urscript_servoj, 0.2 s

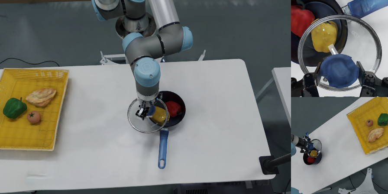R joints 137 -110 -96 -65 90 -42, 504 342 144, 0 0 -100, 100 -2 0, 62. Camera 827 512 1011, -39 -21 -90, -47 88 -1
servoj([2.3890, -1.9145, -1.6716, -1.1348, 1.5636, -0.7382])
rq_move(75)

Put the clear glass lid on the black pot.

servoj([2.5382, -1.8680, -1.7338, -1.1192, 1.5659, -0.5892])
rq_move(192)
